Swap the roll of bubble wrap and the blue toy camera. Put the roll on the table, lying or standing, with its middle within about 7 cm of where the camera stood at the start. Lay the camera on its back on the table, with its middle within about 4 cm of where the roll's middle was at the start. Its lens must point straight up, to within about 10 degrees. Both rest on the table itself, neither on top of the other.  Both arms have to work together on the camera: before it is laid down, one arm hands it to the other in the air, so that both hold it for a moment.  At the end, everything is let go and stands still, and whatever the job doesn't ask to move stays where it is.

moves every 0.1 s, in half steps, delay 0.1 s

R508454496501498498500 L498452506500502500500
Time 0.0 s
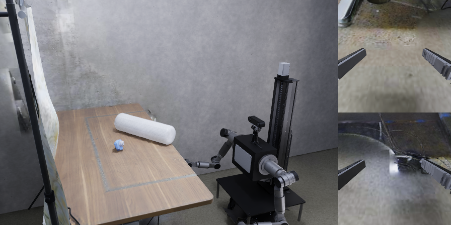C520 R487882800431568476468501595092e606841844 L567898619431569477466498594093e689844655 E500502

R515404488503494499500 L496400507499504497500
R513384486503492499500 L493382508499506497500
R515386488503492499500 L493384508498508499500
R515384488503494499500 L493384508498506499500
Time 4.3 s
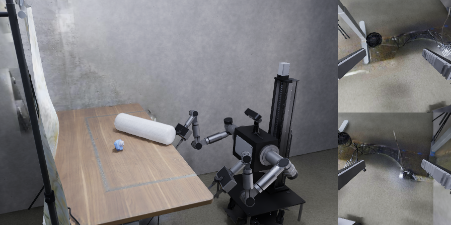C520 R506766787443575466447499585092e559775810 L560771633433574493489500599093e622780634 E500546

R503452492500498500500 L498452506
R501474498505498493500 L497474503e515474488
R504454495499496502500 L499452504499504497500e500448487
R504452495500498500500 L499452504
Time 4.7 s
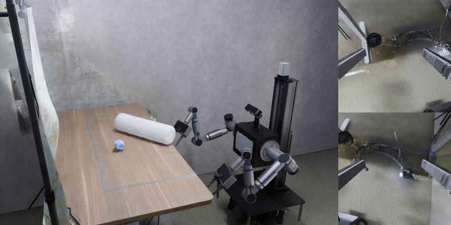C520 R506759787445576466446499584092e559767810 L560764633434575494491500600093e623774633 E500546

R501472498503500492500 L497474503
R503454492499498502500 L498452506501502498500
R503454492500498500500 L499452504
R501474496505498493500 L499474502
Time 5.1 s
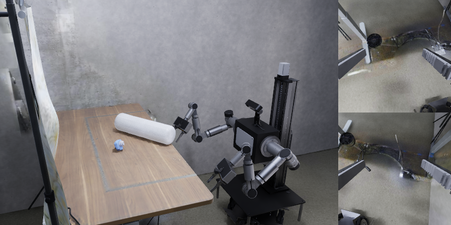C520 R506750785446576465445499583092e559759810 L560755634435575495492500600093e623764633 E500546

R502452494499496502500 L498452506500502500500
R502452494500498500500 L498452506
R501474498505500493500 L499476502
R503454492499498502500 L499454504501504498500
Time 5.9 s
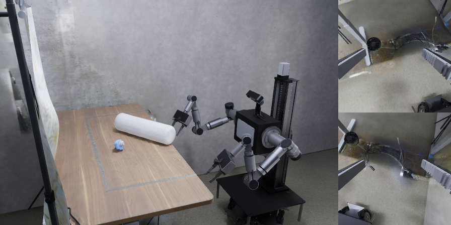C520 R507736783449579465442499582092e560741809 L559741636435576497495500600093e624749633 E500546

R501474498505498493500 L499476504
R503454492499496502500 L498454506501502498500e497448490
R503452492500498500500 L498452506e501448492
R501474498502500494500 L498474499
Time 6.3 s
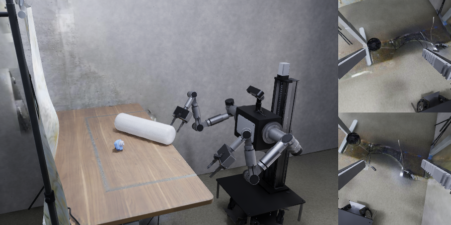C520 R508727782450579465441499581092e560733808 L558732637435576498497500600093e623740633 E500546

R502454494497498501500 L499452504501502498500
R503452492500498500500 L498452506
R501472496506498494500 L497474503
R502452494499496502500 L499452504501504498500
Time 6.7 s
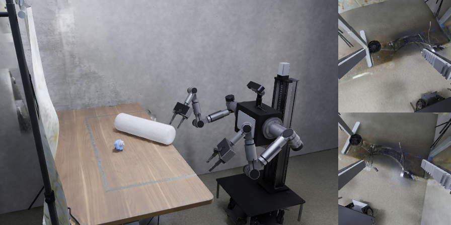C520 R508720781451580465440499580092e560725807 L558725638435576499498500600093e623731633 E500546

R502452494500498500500 L499452504
R501474498505500493500 L499476502
R504454493499498502500 L500452506499502497500
R503452492500496500500 L498452506
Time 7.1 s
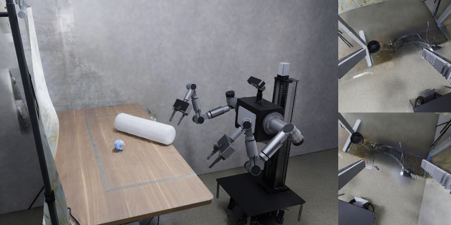C520 R508713780453581465439499579092e560716807 L558718638437577500499499600093e624725633 E500546

R501472498505498493500 L497474503
R502452494499498502500 L498452506500502500500
R502452494500498500500 L498452506
R501474496505498493500 L497476501
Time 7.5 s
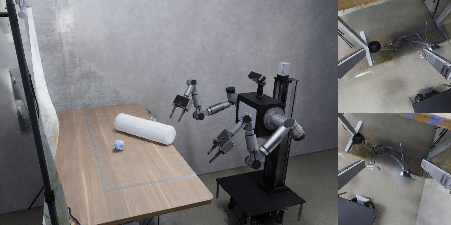C520 R509704779454581465438499578092e561708806 L557709639436577500501500600093e624716633 E500546

R504454493497498501500 L499452504501504498500
R502454494500498500500 L498452506
R499474497505498493500 L497474501
R502452494499498502500e504456489 L499452504501502498500
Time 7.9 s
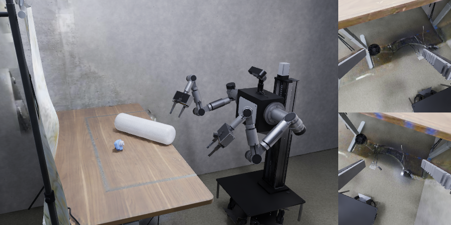C520 R509697778456583464436499577092e561699806 L557702640436577502503500600093e624707633 E500546

R504452495500498500500e506452487 L498452506
R501474496505498493500 L499476504
R503454492499498502500 L501454504499502497500
R502454494500498500500 L499452504
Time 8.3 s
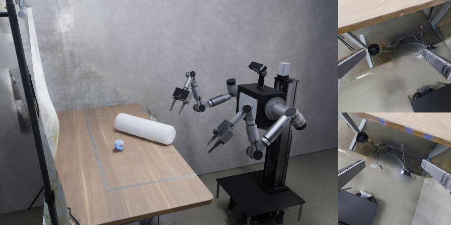C520 R510689777458584465435499576092e562690804 L557695641438578503504499600093e625700633 E500546

R501474498505498493500 L497474503
R504452493499498502500 L498452506501502498500
R503452492500498500500 L498452506
R499474497505498493500 L497474501
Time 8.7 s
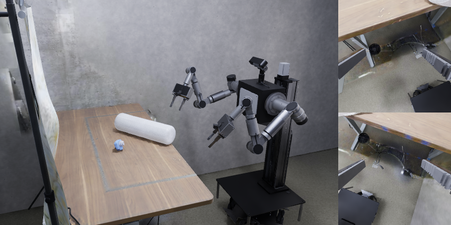C520 R510681776459584465434499575092e562682804 L556686642438578503505500600093e624691633 E500546

R504454495497498501500 L499452504501504498500
R504452495500498500500 L498452506
R499474497505498493500 L497474501
R503452492499498502500 L499452504499502497500
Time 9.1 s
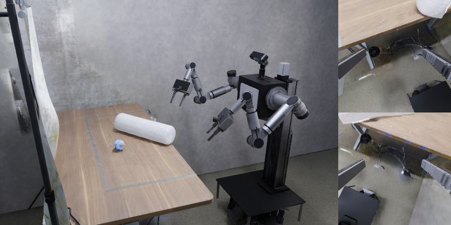C520 R511674775461585465433500574092e562673803 L556679643438578505507499600093e624682634 E500546

R504452493500498500500 L498452506
R501474498505498493500 L497474503
R502452494499498502500 L499452504501502498500
R502452494500498500500 L499452504
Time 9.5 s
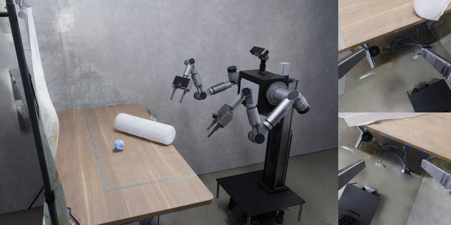C520 R511666774462586465432500573092e562664803 L556672643439579505508500600093e625675634 E500546

R501474498504498495500 L499476504
R504454493499498502500 L500454506500504500500
R503454492500498500500 L498452506
R499474497505498493500 L497476501
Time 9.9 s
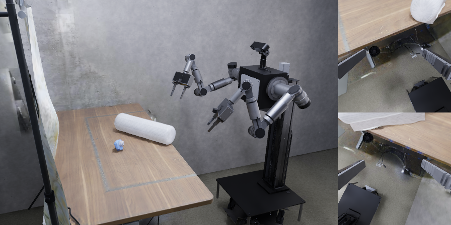C520 R512658773463586465431500572092e563656802 L555663644439579506510499600093e625667634 E500546

R502452494499498502500 L499452504499502497500
R502452494500498500500 L499452504
R501474498505498493500 L497476503
R500492500504500495500
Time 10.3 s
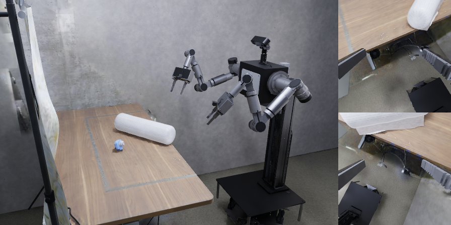C520 R512651772465587465430500571092e563648802 L554656645439579507511500599093e625659634 E500546

R500496500
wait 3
B505501498
B510501496
B514502494
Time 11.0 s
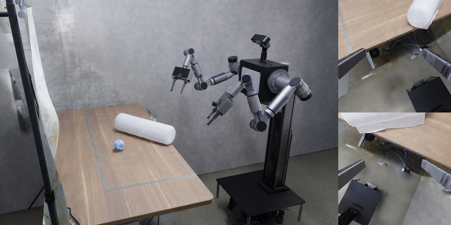C520 R512650772466588466430500571092e563646802 L554656645440579507511500599093e625658634 E500546

B517502493
B518502493
B518502493
B519502493
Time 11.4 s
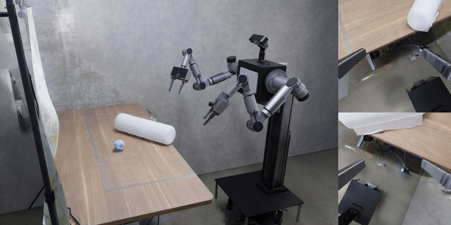C520 R508650772466588467431500572092e559646802 L549656645440579508512500599093e620658633 E500546

B518503493
B518503492
B518503492
B518503492
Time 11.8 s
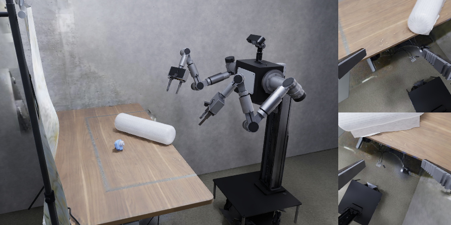C520 R503650773465588467432500573092e555646801 L543656645440579509514500599093e614658632 E500546

B519503493
B519503493
B519502493
B518502493
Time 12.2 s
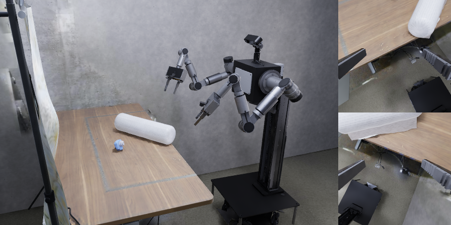C520 R499650773465588468433500574092e552646801 L537656645440579510515500599093e607658631 E500546

B518502492
B518503492
B518503492
B518503492
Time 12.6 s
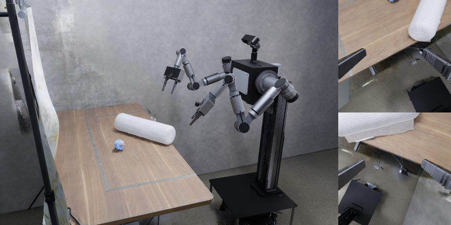C520 R495650774464588468434500575092e548646801 L530656645440579510517500599093e601658630 E500546

B518503493
B518502493
B518502492
B518502493
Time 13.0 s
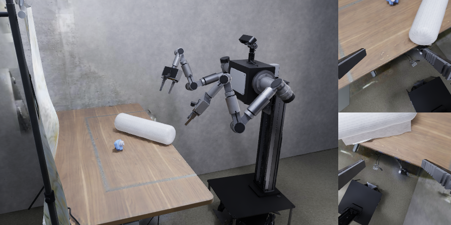C520 R491650775464588469435500576092e544646801 L524656645440579511518500598093e594658629 E500546

B518503492
B518503492
B518503492
B519503493
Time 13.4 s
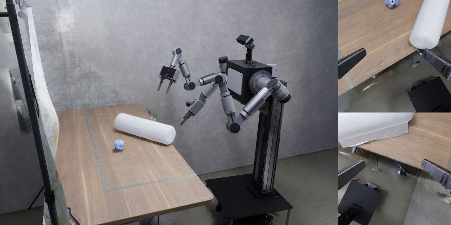C520 R486650775463588469436500577092e540646801 L518656645441579512520500598093e588658628 E500546

B519502493
B519502493
B518502492
B518502492
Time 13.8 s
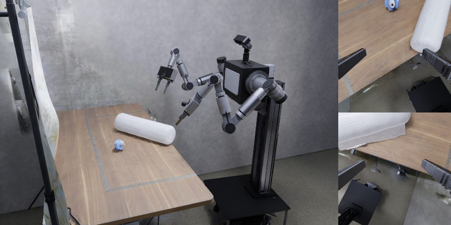C520 R482650776463588470437500578092e536646801 L512656646441579513521500598093e582658628 E500546

B518502492
B518502492
B518502493
B518502493
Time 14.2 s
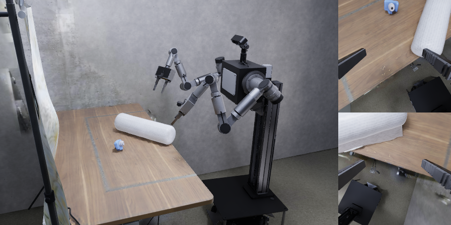C520 R478650777462588470438500579092e532646801 L505656646441579514523500597093e575658627 E500546

B518502493
B518502492
B518502492
B518502492
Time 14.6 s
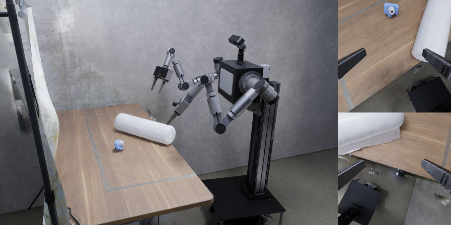C520 R474650778462588471440500580092e528646801 L499656647441579515524500597093e569658626 E500546

B518502492
B519502493
B519501493
B519501493
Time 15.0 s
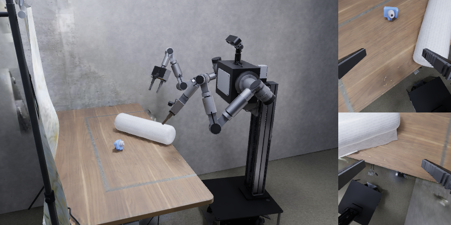C520 R470650779462588471441500581092e525646801 L493656647441579516526500597093e562658626 E500546

B518501493
B518501492
B518501492
B518501492
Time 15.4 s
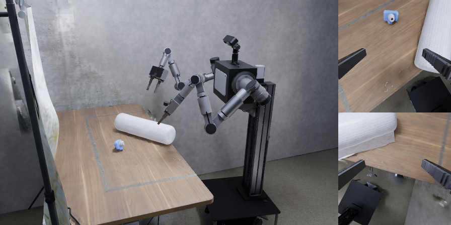C520 R465650780461588472442500581092e521646801 L487656648442579517527500596093e556658625 E500546

B519501492
B519501493
B519501493
B518501493
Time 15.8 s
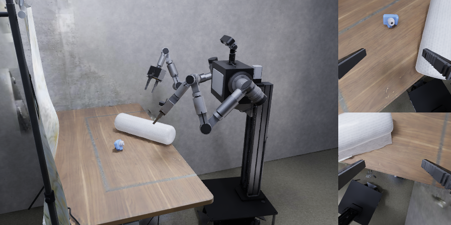C520 R461650781461588473443500582092e517646801 L481656649442579518528500596093e549658625 E500546

B518501493
B518501492
B518501492
B519501492
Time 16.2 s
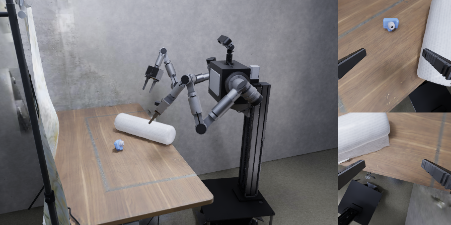C520 R457650782460588473444500583092e513646801 L475656649442579518530500595093e543658625 E500546

B519501492
B519501493
B518501493
B518501493
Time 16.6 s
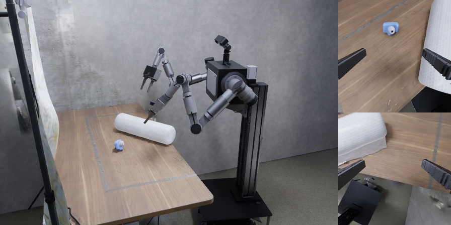C520 R453650783460588474446500584092e509646802 L469656650442579519531500595093e536658625 E500546

B518500493
B518500492
B519501492
B519501492
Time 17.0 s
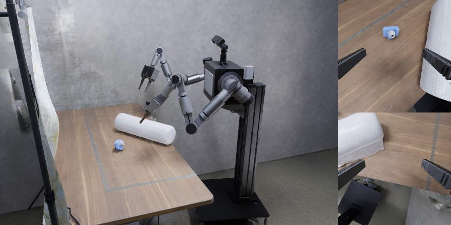C520 R449650785460588474447500585092e505646802 L463656652443579520533500595093e530658625 E500546

B519501492
B519501493
B518501493
B518501493
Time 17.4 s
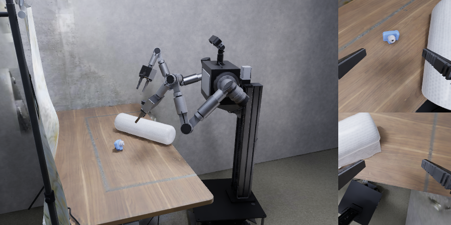C520 R444650786459588475448500586092e501646803 L456656653443579521534500594093e523658625 E500546

B518501492
B518501492
B519501492
B519501492
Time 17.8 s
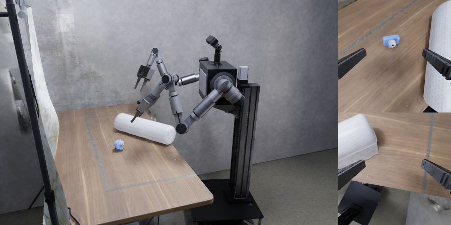C520 R440650787459588476450500586092e497646804 L450656654443579522536500593093e517658626 E500546

B519501493
B519501493
B518501492
B518501492
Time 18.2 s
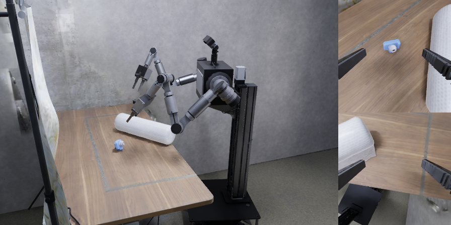C520 R436650789458588476451500587092e494646804 L444656655444579523537500593093e510658626 E500546

B518501492
B518501493
B519501493
B519501493
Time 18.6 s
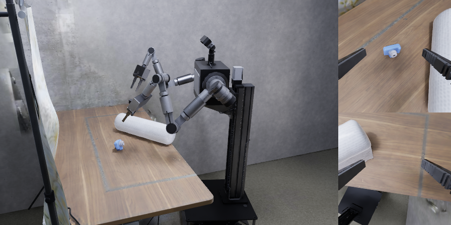C520 R432650791458588477452500588092e490646805 L438656657444579523538500592093e504658627 E500546

B519501493
B519501492
B518501492
B518501492
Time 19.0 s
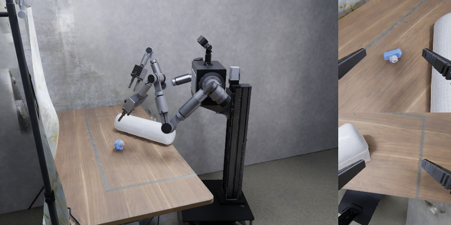C520 R428650792458588477453500589092e486646806 L432656659444579524540500592093e497658627 E500546

B518501492
B518501493
B519501493
B519501493
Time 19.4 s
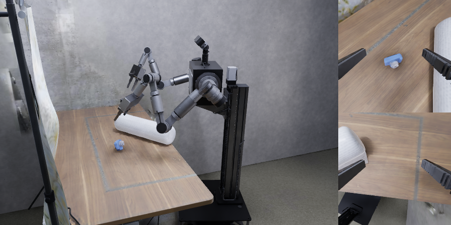C520 R424650794457588478455500589092e482646807 L426656660445579525541500591093e491658628 E500546

B519501492
B519501492
B518501492
B518501493
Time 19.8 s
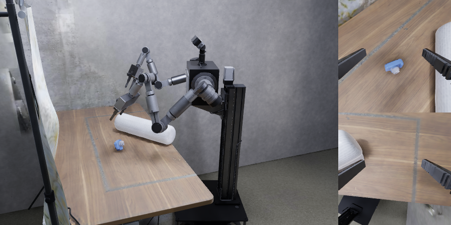C520 R420650796457588479456500590092e478646808 L420656662445579526542500591093e484658629 E500546

B513500495
B509500497
hold
hold
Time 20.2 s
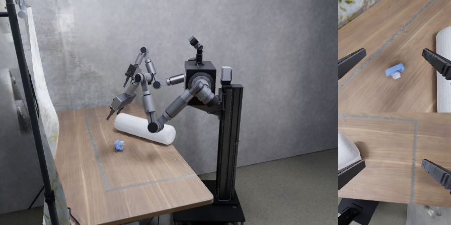C520 R417650797457588479457500590092e476646808 L416656663445579527543500590093e480658629 E500546

hold
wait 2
R502498488500490508492 L502504498500506498493
R504498476502482514492 L502510496500512496493
R506498470504480516500 L502510494500512496495
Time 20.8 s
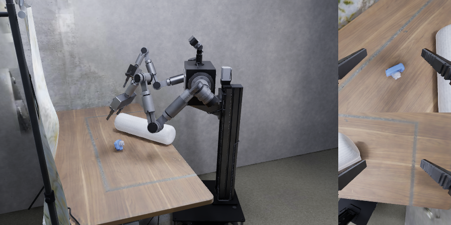C520 R417650796455586478454498589087e476647808 L416656663447580528546500589089e479658629 E500546

R504498482502490510500 L502506498500508498500
R504500484502490510500 L502506498500508498500
R506500476502482514500 L502510496500512496500
R506498472502480516500 L502512496500512496500
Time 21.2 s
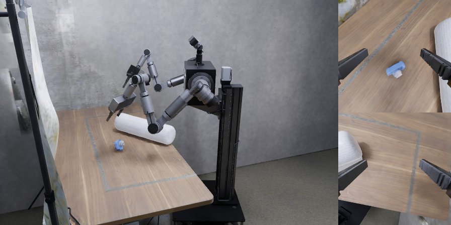C520 R418650791449582474445492583085e478651807 L416658663451581532553499585087e480658627 E500546

R506498472502482516500 L502512496498512496500
R506498472502482516500 L504512496498514496500
R506500472504480516500 L504510496500514496500
R504500484502488508500 L500506496500508498500
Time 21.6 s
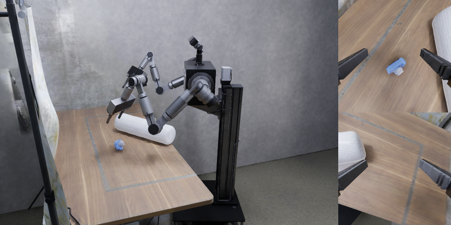C520 R419650786444576468435483574085e482656805 L417662662457583536561498579086e480658624 E500546

R504500482502490508500 L500506496500508498500
R506498474502484514500 L502510496500512496500
R506498472502480516500 L504510496500512496500
R506498474502480516500 L504510496498512496500
